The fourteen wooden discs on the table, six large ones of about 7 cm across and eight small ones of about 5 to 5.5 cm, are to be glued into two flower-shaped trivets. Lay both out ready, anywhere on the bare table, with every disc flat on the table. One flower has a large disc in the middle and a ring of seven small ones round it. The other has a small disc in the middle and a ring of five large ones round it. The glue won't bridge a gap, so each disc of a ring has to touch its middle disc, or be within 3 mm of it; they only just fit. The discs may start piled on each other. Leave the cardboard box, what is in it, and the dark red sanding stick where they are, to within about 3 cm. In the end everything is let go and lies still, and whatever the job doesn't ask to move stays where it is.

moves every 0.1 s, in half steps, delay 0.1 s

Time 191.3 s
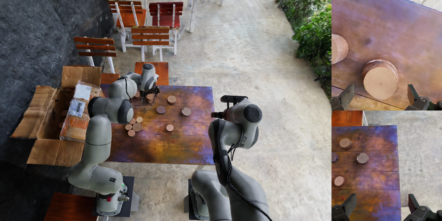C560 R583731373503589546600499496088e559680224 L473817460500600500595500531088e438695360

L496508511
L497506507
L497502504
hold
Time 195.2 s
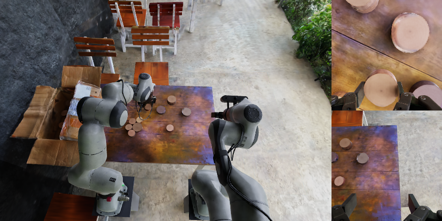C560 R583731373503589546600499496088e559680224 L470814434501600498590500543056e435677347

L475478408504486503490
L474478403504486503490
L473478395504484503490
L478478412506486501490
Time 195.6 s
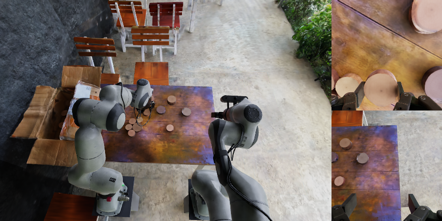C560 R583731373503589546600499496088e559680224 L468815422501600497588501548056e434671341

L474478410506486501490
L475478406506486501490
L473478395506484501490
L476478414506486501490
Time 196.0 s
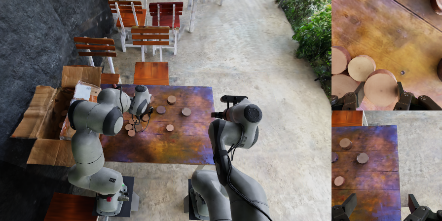C560 R583731373503589546600499496088e559680224 L466815410501600498585501553056e433667335

L476476410506486501490
L475476408504484501490
L475478397504484501490
L479478417506486501490
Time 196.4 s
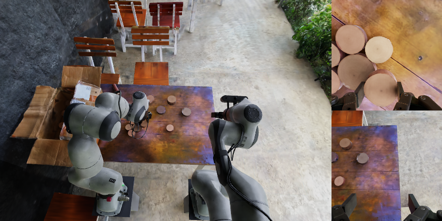C560 R583731373503589546600499496088e559680224 L464815399501600497582501558056e433663328

L480478413506486501490
L480480411506486501490
L481482409506486501490
L483480428506488501490
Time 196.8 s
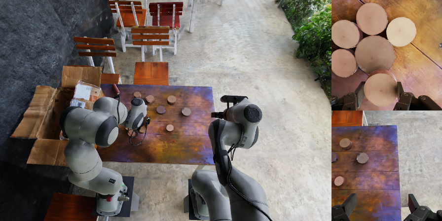C560 R583731373503589546600499496088e559680224 L461816386500600497578502563056e432660322

L486494442506490499490
L487504459506492499490
L490512468506492499490
L493510474504494501490
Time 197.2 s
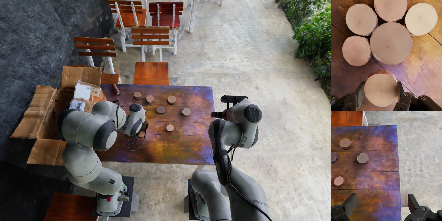C560 R583731373503589546600499496088e559680224 L460817380500600498576501565056e432659319

L492512486504496501490
L493512495
L491516502
L489518504
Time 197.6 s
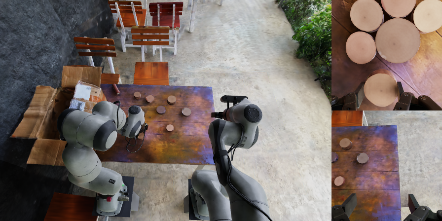C560 R583731373503589546600499496088e559680224 L459819378501600498575501567056e432659320

L486518508
L484516511
L485512513
L487508514
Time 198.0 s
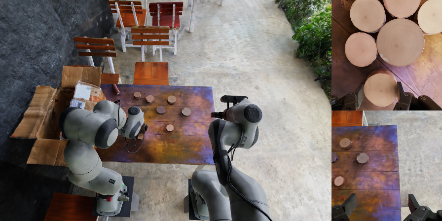C560 R583731373503589546600499496088e559680224 L458821378501600498574501567056e432660321

L491504513
L494502511
L494500511
L494500511
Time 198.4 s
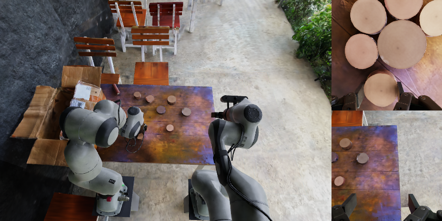C560 R583731373503589546600499496088e559680224 L457822378501600498574501568056e432660322

L494500509
L497502506
hold
hold
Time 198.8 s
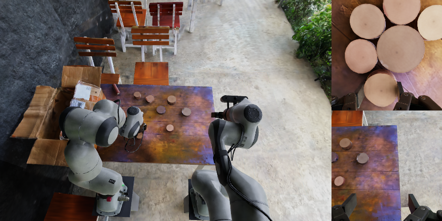C560 R583731373503589546600499496088e559680224 L456822380500600500575500567056e432660323

hold
hold
hold
hold
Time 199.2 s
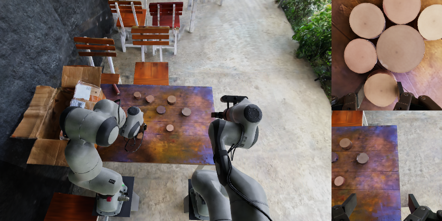C560 R583731373503589546600499496088e559680224 L457822380500600500574500567056e432660323

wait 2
L496498501
L495498503
L493498505
L491500504
L493500505
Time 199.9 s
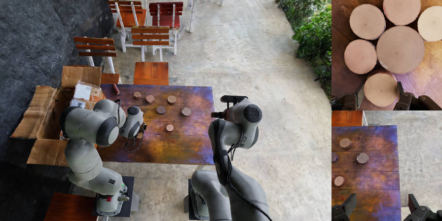C560 R583731373503589546600499496088e559680224 L456822380500600500574500567056e432660323

L493500503
L496500501
hold
hold
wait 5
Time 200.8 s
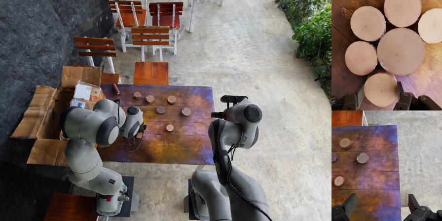C560 R583731373503589546600499496088e559680224 L456822380500600500574500568056e432660323

hold
L496500501
hold
hold
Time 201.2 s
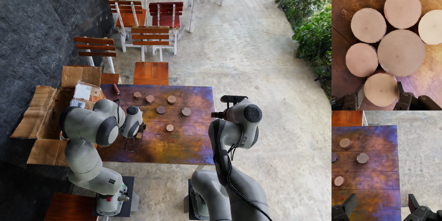C560 R583731373503589546600499496088e559680224 L455822381500600500574500567056e432660323

hold
hold
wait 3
L502498498500500500533
L500498498500498500533
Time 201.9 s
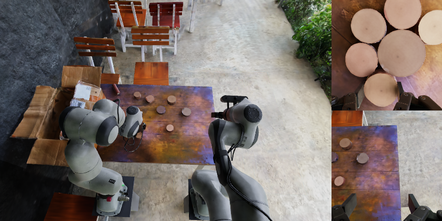C560 R583731373503589546600499496088e559680224 L455822381500600500574500567056e432660323

L500500498500498500533
L500500500500498500524
L500498498500498500512
hold
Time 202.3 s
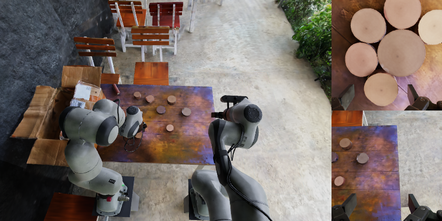C560 R583731373503589546600499496088e559680224 L455822381500600500574500567088e432660323

hold
hold
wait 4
L500486500
L500474500
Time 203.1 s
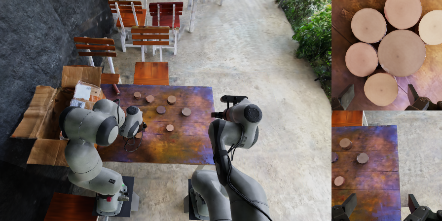C560 R583731373503589546600499496088e559680224 L455822381500600500574500567088e432660323

L509456508500498500500
L515436517500496500500
L536442537500492500500
L551452554502488500500
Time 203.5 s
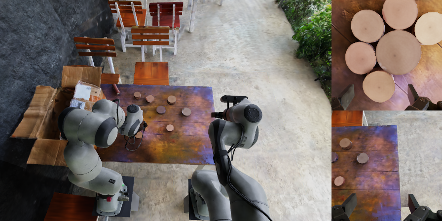C560 R583731373503589546600499496088e559680224 L456819382500600499573501568088e431660321

L559470562502486498500
L567488568500486500500
L570504570498486500500
L576516573498486502500
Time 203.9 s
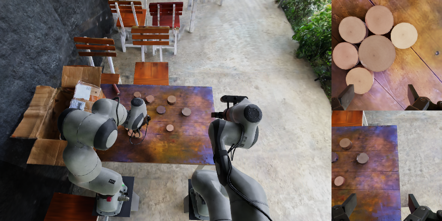C560 R583731373503589546600499496088e559680224 L464812391501600501568499574088e432659320

L560522560498490502500
L559524562498490502500
L556522568497490504500
L561518577499488504500
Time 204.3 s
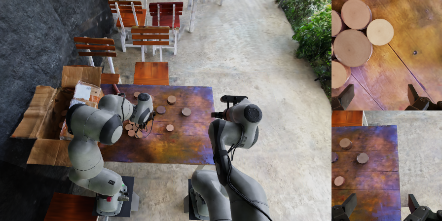C560 R583731373503589546600499496088e559680224 L474813399502600500562499578088e436663327

L549516564499492504500
L550516569499492504500
L550518571499490504500
L554518579501488504500
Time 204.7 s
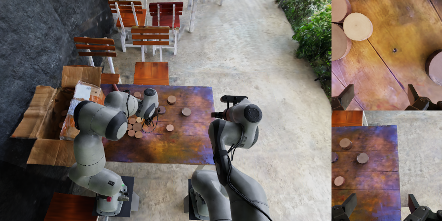C560 R583731373503589546600499496088e559680224 L483814408503600499557499582088e440668334

L544518567501492506500
L548520570501492506500
L548520570501490506500
L549518572501490506500
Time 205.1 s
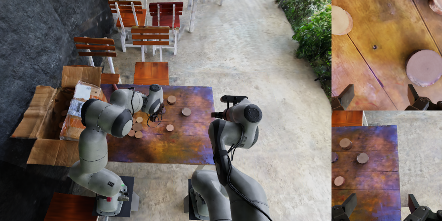C560 R583731373503589546600499496088e559680224 L490814415503600499552499585088e443672338

L544518569501492506500
L539518562501494506500
L530518555501494506500
L524516547501496506500
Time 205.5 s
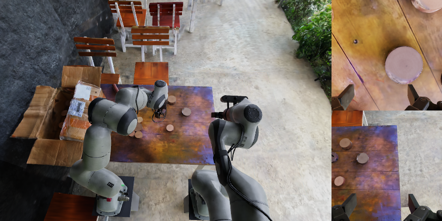C560 R583731373503589546600499496088e559680224 L498815423503600499548500588088e447677343

L517514540501496506500
L512512535501498506500
L511512530503498505500
L509512528503498505500
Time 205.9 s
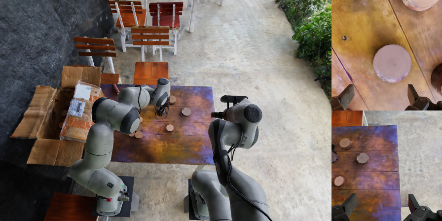C560 R583731373503589546600499496088e559680224 L501815428503600499545500589088e449681346

L509512526501498506500
L509512526501498506500
L506512523501500506500
L503512519
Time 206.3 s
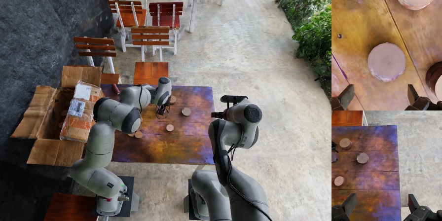C560 R583731373503589546600499496088e559680224 L503815429502600499544500590088e450683346

L497512516
L496512511
L494510511
L494510511
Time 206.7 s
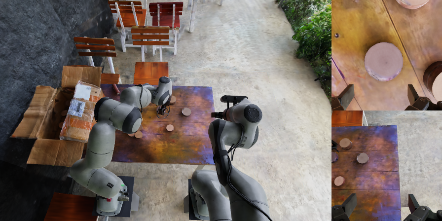C560 R583731373503589546600499496088e559680224 L503816430502600499544500590088e451684347

L496510509
L499508508
L499504506
hold
